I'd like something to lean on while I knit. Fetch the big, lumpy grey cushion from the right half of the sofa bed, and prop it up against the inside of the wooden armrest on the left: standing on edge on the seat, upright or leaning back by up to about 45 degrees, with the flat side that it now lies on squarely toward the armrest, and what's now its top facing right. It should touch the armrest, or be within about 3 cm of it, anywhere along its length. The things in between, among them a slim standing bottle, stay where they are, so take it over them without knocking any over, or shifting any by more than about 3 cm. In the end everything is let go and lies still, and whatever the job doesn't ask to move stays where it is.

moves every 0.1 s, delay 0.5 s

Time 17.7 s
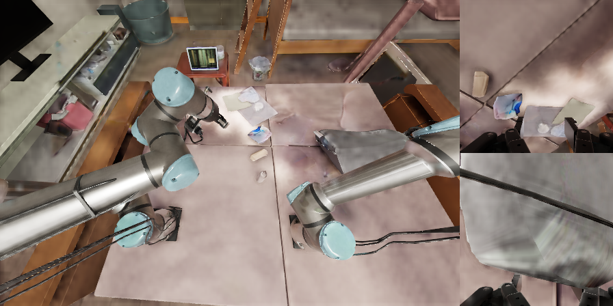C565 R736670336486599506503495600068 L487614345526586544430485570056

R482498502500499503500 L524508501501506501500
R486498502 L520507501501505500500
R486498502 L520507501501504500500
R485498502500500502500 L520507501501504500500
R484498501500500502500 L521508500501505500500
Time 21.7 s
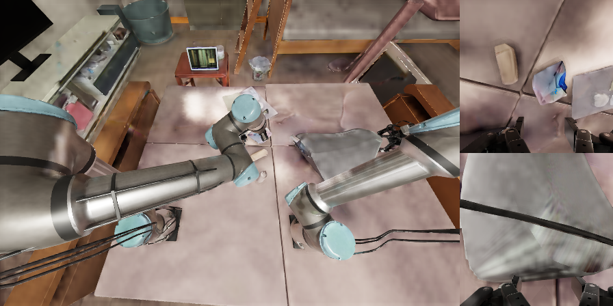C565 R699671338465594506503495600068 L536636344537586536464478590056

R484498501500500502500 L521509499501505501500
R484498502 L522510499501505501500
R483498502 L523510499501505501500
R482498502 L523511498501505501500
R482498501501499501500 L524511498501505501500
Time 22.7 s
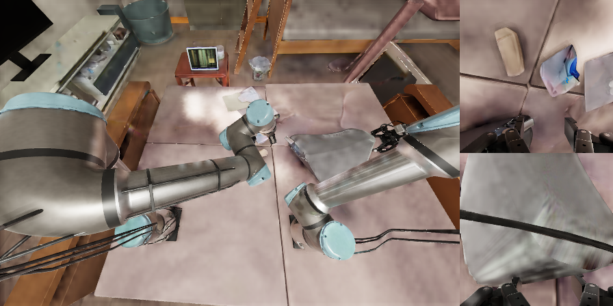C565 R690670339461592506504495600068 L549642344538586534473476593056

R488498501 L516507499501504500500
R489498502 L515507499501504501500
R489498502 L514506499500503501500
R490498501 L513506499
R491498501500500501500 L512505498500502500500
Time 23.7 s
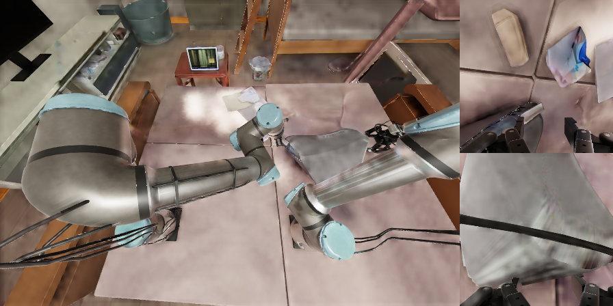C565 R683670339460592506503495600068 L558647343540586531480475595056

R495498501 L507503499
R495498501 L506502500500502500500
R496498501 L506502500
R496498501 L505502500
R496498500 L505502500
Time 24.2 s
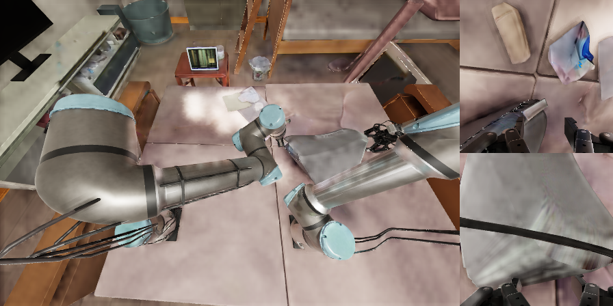C565 R681671339459591506503495600068 L561648343541586531482475595056

R496498500 L504502500
R496498500 L504502500500501501500
R496498501 L504502500
R496499501 L504502500
R497499501 L505502500
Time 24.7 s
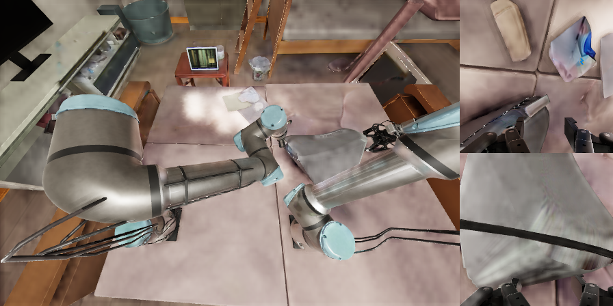C565 R680671340459591506503495600068 L562649343541586530483475595056

R497499501 L505502499501501500500
R497498501 L505502499
R497498501 L504502499
R498498501 L503501500
R498499500 L502501500
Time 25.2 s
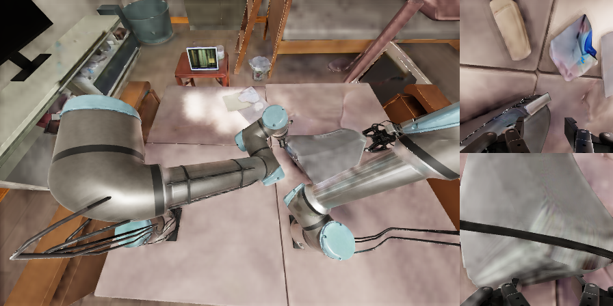C565 R679670340459591506503495600068 L563649343541586530484475595056

R499499500
hold
hold
hold
hold
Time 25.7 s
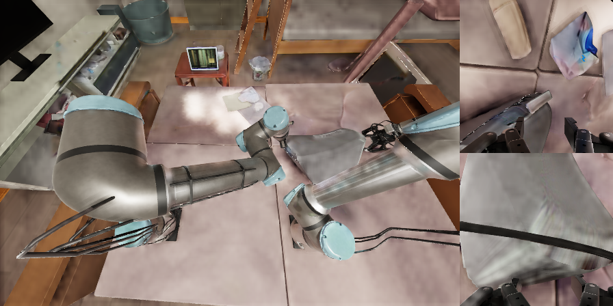C565 R678670340459591506503495600068 L564650343541586530485474595056

hold
L501504496
L502508491499499500500
L503512487499498500500
L503516485499497500500
L502514487499497500500
L502515486499497500500
L502515485499497501500
L503516484499497501500
L503517483499497501500
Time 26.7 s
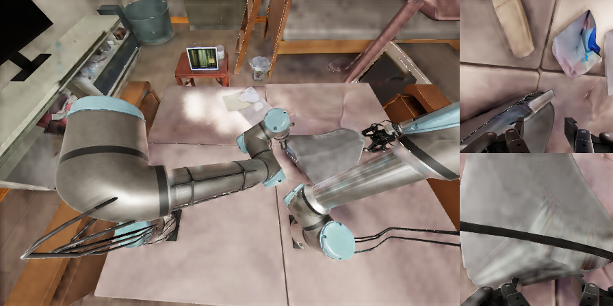C565 R678670340459591506503495600068 L565651341541586530484474595057

L502515486499497500500
L503516487499496500500
L504517487499496500500
L504518487499495500500
L505519486499495501500
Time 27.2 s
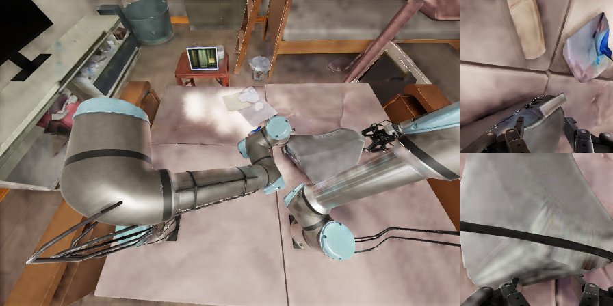C565 R678670340459591506503495600068 L566656336540586531481475595057

L505520486499495501500
L505520485499495501500
L505520486499495500500
L504517488499496500500
L505516490499496500500
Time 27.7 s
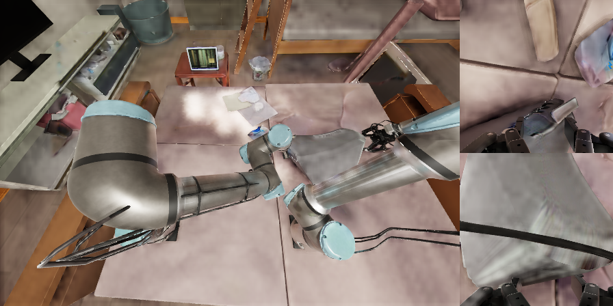C565 R678670340460591506503495600068 L568660332539587531477476594057

L506515492499496500500
L507515493499496500500
L507514494499496500500
L508513495500497500500
L507512495500497500500
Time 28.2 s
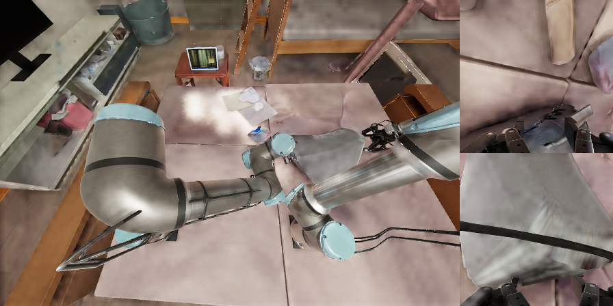C565 R678670340459591506503495600068 L569666328537587532473477593057

L507511496
L506510496500498500500
L504507497
L504506498
R499500500 L505505499
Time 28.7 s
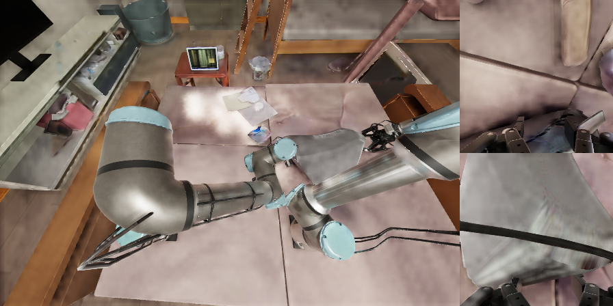C565 R678670340459591506503495600068 L571670326535587533469477592057

L505504500
L506504500
R498500500 L506504500
L505503500
L505503500
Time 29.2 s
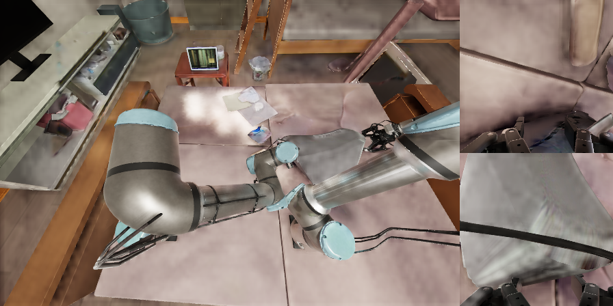C565 R678670340459591506503495600068 L573672325535587534468477592057

L504503500
L503502500
R499499500 L503502500
L503502500
L503501500
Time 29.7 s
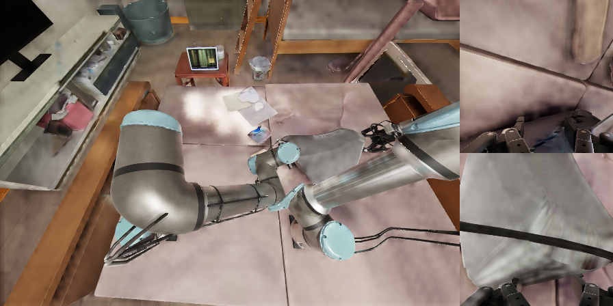C565 R678670340459591506503495600068 L575673325535587534468477592057

R499500500 L503501500
R498500500 L504501500
L504501500
R498500500 L504501500
R497500500 L505501500
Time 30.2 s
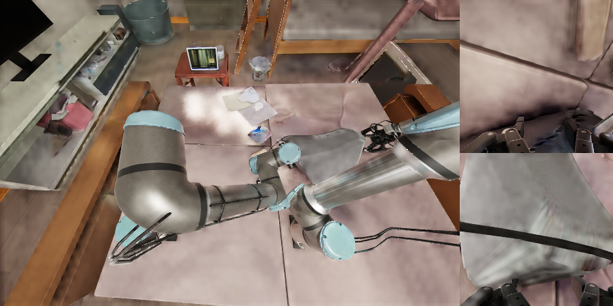C565 R678670340460591506503495600068 L576674325535587534468477592057

R497501499 L505501500
R496501499 L505500499
R496501499 L504500499
R496501499 L503499499
R496501499 L503499499
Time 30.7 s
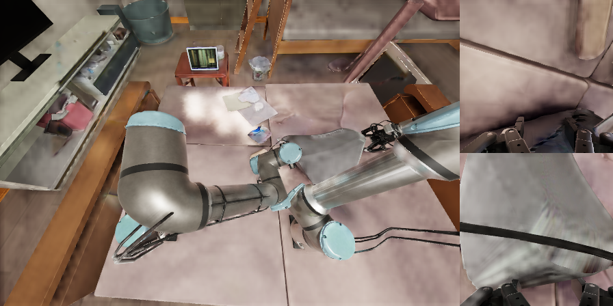C565 R678670340460591506503495600068 L576674326535587534467477592057

R496502499 L504499499
R496502499 L504499499
R496502499 L504500499
R496502499 L504500499
R496502499 L503499499
R496502499 L504499499
R496501499 L504499499
R496501499 L504499499
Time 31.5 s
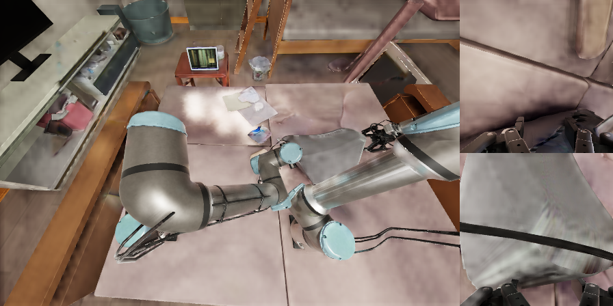C565 R678670340461592506503494600068 L577674326534588534467477592057

R496501499 L504499499
R496501499 L503499499
R496501499 L503499499
R496501499 L504499499
R496501499 L504499499
R495495499 L503493499
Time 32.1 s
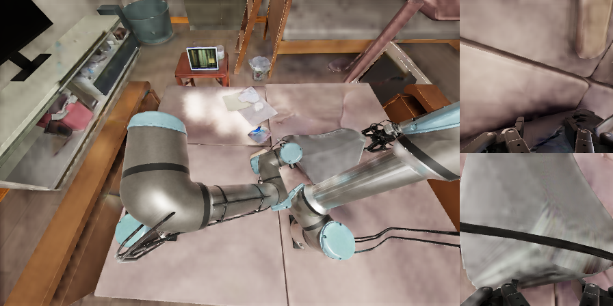C565 R678670340460592506503494600068 L577675326534588534467477592057

R495490500 L503487499
R494484500 L503481500
R494480500 L503476500
R495477501 L503471501
R494476501 L502470501
R494476501 L502469501
R494477501 L502470501
R493477501 L501470501
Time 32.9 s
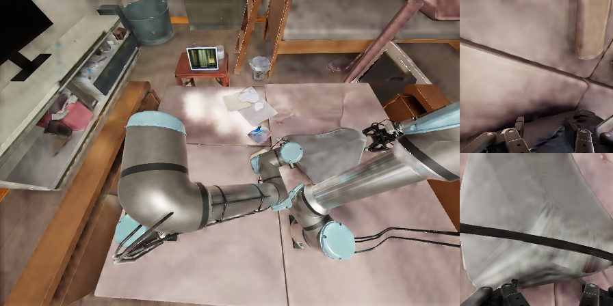C565 R678667340460592506503494600068 L576673326534588534468477592057

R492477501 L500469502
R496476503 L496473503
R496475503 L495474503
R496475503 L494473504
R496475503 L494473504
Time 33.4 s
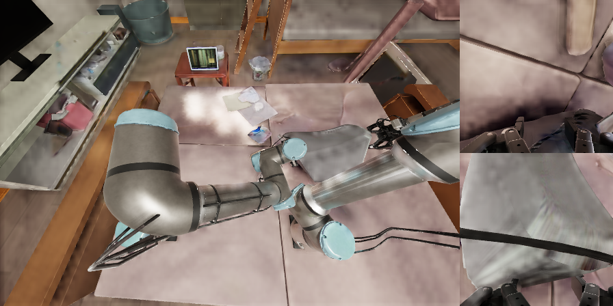C565 R676660340459591506503495600068 L577665326535588534468477592057

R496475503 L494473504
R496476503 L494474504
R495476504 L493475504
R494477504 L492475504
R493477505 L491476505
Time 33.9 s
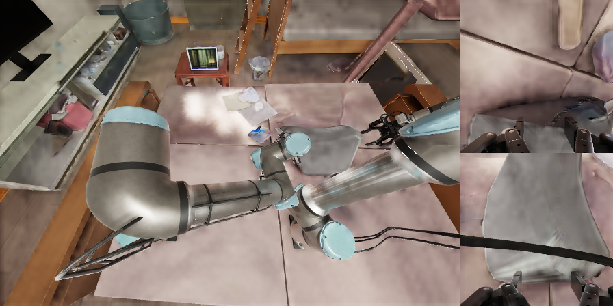C565 R674653341459591506503495600068 L576658327535587534468477592057

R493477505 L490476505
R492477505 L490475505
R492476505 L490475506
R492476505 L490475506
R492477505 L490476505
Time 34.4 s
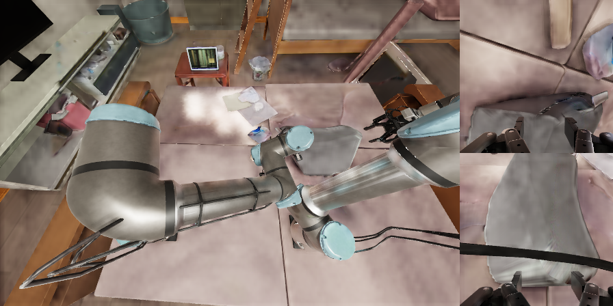C565 R672646342459591506503495600068 L574650328535587534468477592057

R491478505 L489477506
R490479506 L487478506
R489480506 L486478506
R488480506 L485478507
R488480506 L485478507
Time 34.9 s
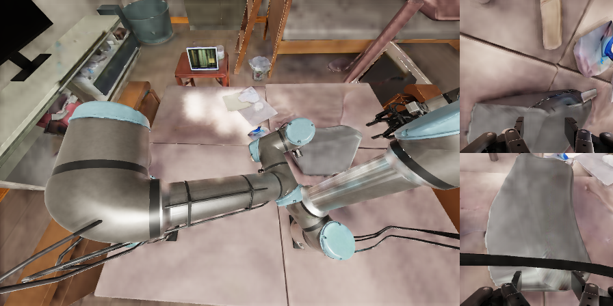C565 R670639343459591506503495600068 L572644329535587534468477592057

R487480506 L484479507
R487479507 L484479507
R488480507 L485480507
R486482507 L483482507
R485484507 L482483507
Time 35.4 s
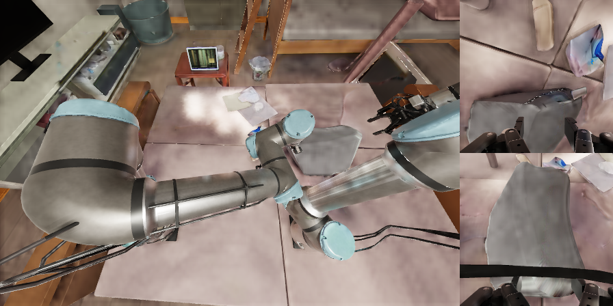C565 R666633345459591506503495600068 L568637331535587534468477592057

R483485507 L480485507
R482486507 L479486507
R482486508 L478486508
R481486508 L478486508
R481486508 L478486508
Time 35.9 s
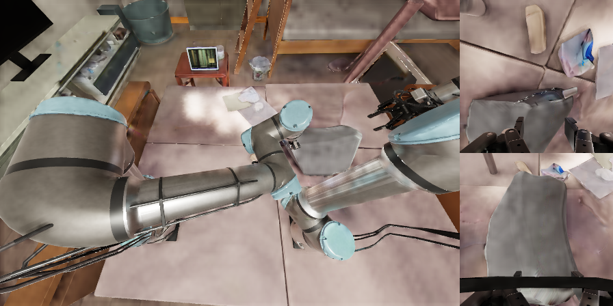C565 R662628347459591506503495600068 L564632333535587534468477592057

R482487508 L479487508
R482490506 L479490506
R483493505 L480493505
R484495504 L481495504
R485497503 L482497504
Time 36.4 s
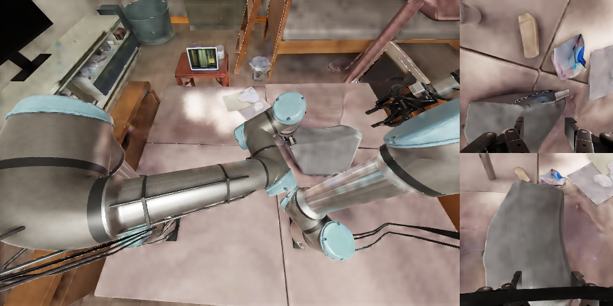C565 R656624349459591506503495600068 L558628335535587534468477592057

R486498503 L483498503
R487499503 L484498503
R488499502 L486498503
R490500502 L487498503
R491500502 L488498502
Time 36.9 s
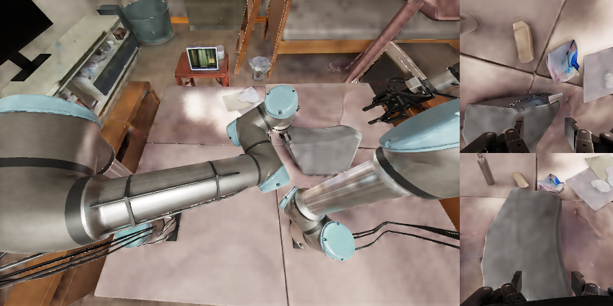C565 R651621351459591506503495600068 L553625337535587534468477592057

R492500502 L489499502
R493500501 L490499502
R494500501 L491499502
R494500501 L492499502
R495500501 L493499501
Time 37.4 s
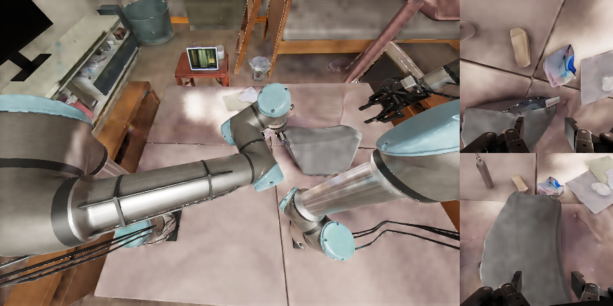C565 R647621351459591506503495600068 L549625338535587534468477592057

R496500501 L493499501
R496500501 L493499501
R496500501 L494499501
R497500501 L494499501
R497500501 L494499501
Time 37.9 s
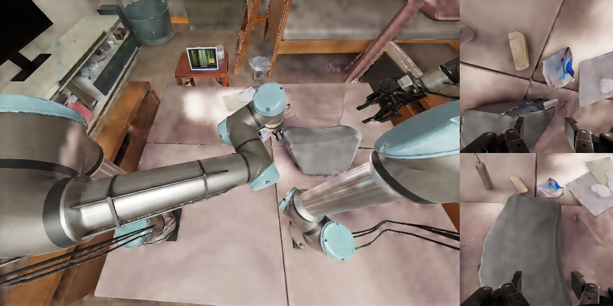C565 R645620352459591506503495600068 L546625338535587534468477592057

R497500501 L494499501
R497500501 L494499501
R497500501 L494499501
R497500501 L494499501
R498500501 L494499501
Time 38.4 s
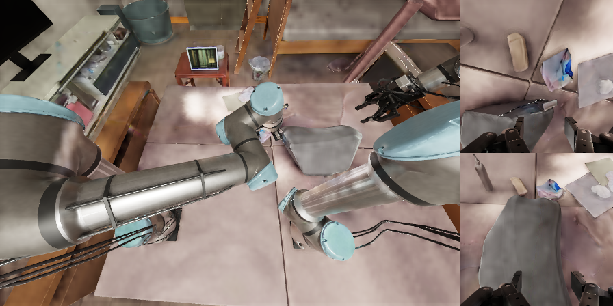C565 R643620352459591506503495600068 L545625338535587534468477592057

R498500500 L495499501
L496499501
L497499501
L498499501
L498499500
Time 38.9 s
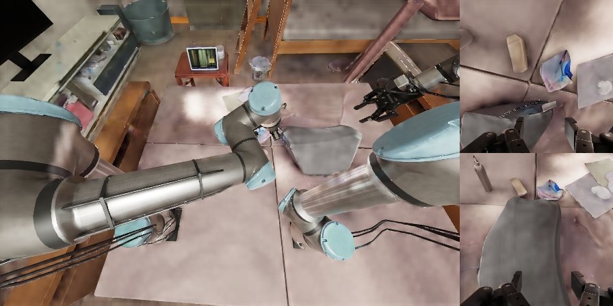C565 R642620352459591506503495600068 L544625339535587534468477592057

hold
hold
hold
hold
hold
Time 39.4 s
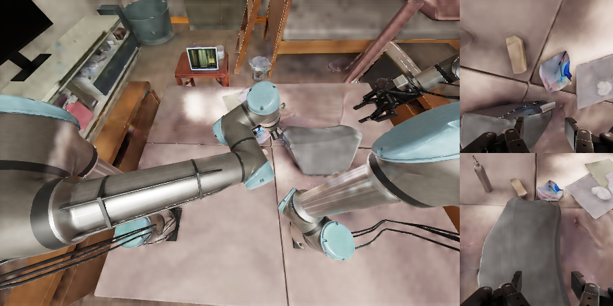C565 R641620352459591506503495600068 L543624339535587534468477592057

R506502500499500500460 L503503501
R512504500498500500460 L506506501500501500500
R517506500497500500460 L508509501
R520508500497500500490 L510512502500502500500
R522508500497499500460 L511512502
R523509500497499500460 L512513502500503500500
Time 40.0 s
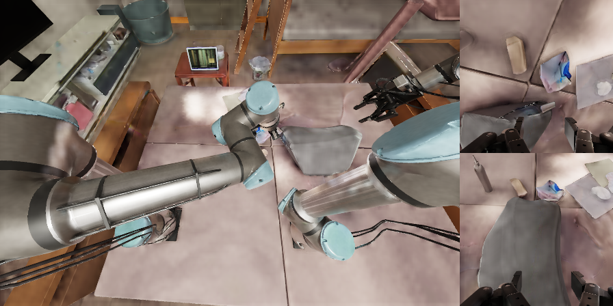C565 R642620352459591506503495600068 L543624339535587534468477592057

R523509500497499500473 L512513502501503500500
R519507500497499500473 L510511501
R518508500497499500484 L510511502
R518508500497499500500 L510511501500502500500
R520510499497499500500 L510512501500502500500
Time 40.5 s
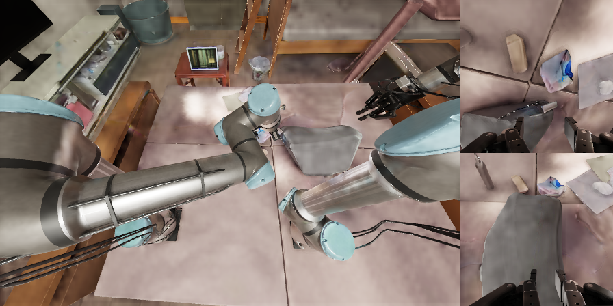C565 R647622352460591503503497600028 L545627339535587533469477592057

R521511499496499501500 L511512501500503500500
R522511499496499501500 L511512501
R522511500496499501500 L511512502
R522511500497499500500 L511512502501502500500
R518509500 L510510501
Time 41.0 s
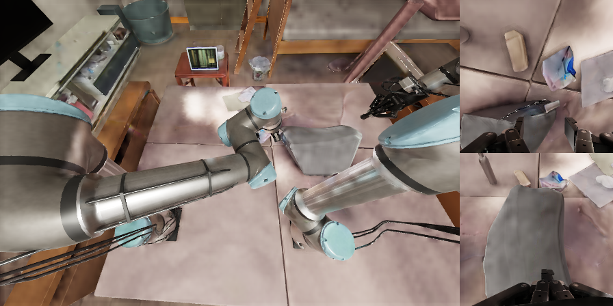C565 R653624352460592500502500600001 L547630340536587533471477593057

R517510500497499500500 L509510501501502500500
R517511500 L510510501
R518513499497499500500 L510511501501503500500
R519514499497499500500 L510511501
R520515499497499500500 L511511501
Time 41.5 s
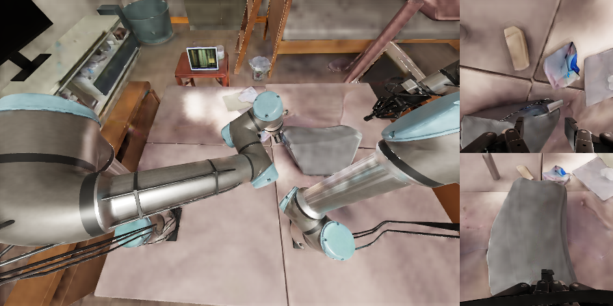C565 R660627352459591497501504600001 L550634340537587532473477593057

R520515500497499500500 L511511501500502500500
R520515500497499500500 L511512501500502500500
R516512500497499500500 L509510501
R516512500497499500500 L509510501500502500500
R516513500497499501500 L509509501
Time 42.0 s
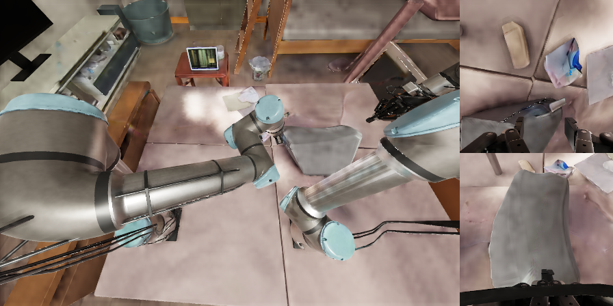C565 R665631352460591494500506600001 L553637340538587532475476594057

R517515500497499501500 L509510501501502500500
R518516499497499501500 L510510501
R518516499 L510511501501502500500
R518516499497499500500 L510511501
R517516500 L510510501501503500500
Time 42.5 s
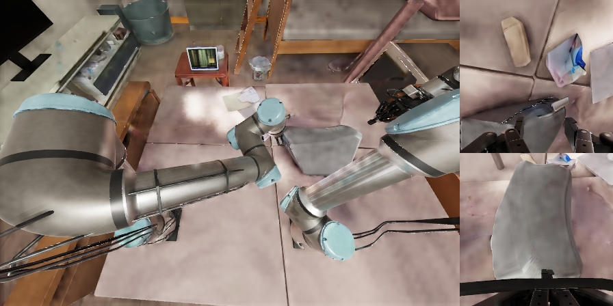C565 R670635352460591491499509600001 L555639341538587532477476594057

R515514500 L508509501
R514513500498500500500 L508508501
R513512500 L507508501
R512512500498500500500 L507507501
R511511500 L507507501
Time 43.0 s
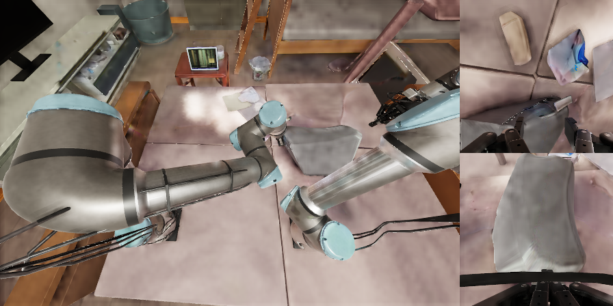C565 R676639351460591488498512599001 L558642341539586532478475594057

R511511500498499500500 L506506500500501500500
R510510500 L506506500
R509509500 L506505500
R508508500 L505505500
R506507500498500500500 L505505500500501500500
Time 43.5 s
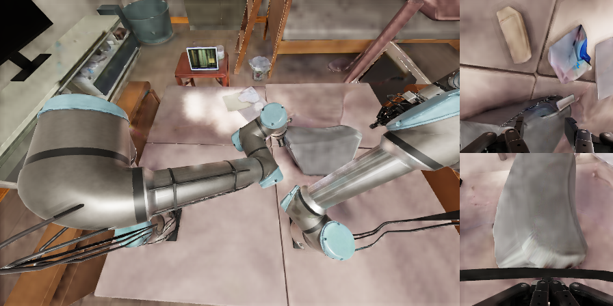C565 R680643351460591487498514599001 L559644341539586532480475595057

R506507500 L504504500
R505506500 L504504500
R505506500 L504504500
R504505500 L504504500
R504505500 L504503500500501500500
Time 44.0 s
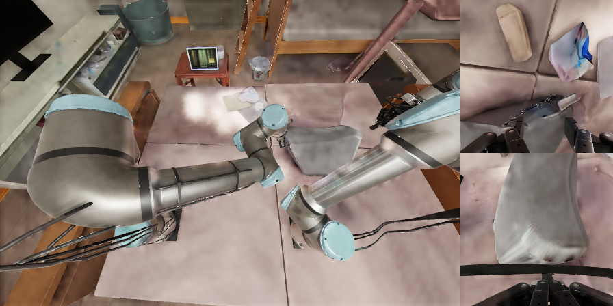C565 R683645351460590485497515599001 L561646342540586531480475595057

R503504500 L503503500
R503504500 L503503500
R503504500499499500500 L503503500
R503504500 L503503500
R503504500 L503502500
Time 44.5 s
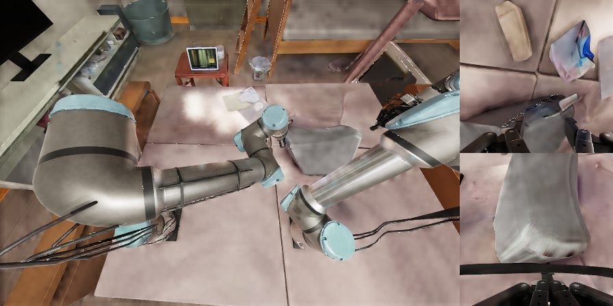C565 R684647351460590484497516599001 L561647342540586531481475595057

R503504500 L502502500
R503504500 L502502500
R503504500 L502502500501501500500
R503504500 L502502500
R503503500 L502502500
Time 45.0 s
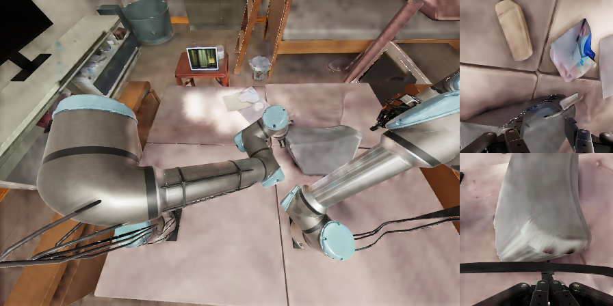C565 R685648351460590484497517599001 L562647342540586531481475595057

R502503500
R501502501
hold
hold
hold
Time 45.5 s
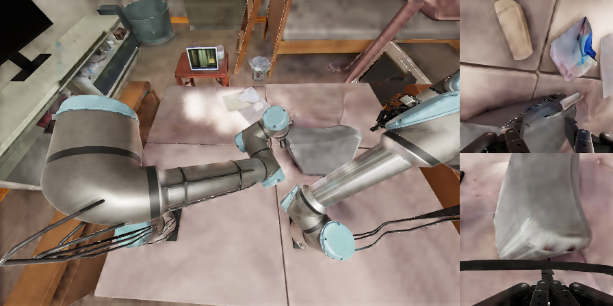C565 R686649351460590483497517598001 L563648342540586531482474595057

R500506500 L499506500
R500511500 L499512500
R500516500 L499518500
R499519499 L500522500
R499521499 L500524500
R499521499 L500523500
R499521500 L500523500
R499522500 L501524500
